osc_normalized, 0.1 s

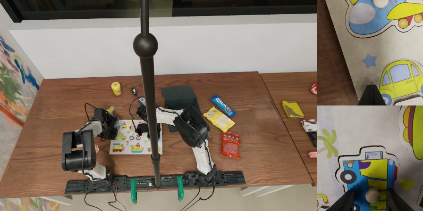R 257 3 20, 0 0 -100, 100 -9 0, 31. L 273 241 20, 26 -17 -95, -32 -95 8, 0. Camera -199 1 997, 56 -3 -82, -5 -100 0

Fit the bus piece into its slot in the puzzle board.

[0.006, 0.004, 0.045, 0.007, -0.002, -0.071, 0.27, -0.002, 0.001, 0.000, 0.000, 0.000, 0.000, 1.00]
